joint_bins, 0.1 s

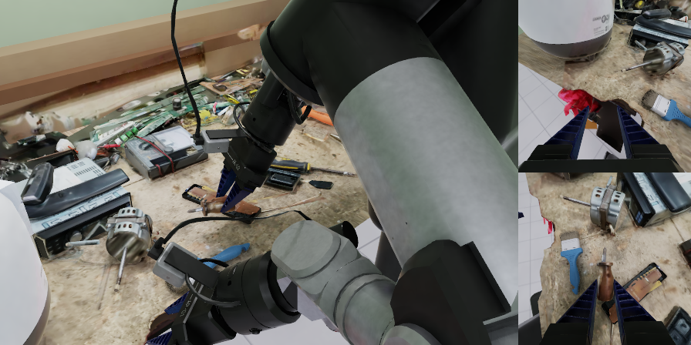R joints -65 -30 81 -103 -41 50 -61, 312 108 65, 21 54 -81, 93 -36 0, 29. L joints 50 32 -25 -131 -59 47 -1, 172 348 59, 71 39 -59, 47 -88 -1, 55. Camera -225 549 637, 57 -58 -59, -71 -70 0

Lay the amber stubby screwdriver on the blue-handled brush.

125 135 129 135 123 127 123 0 128 128 128 128 128 128 128 139
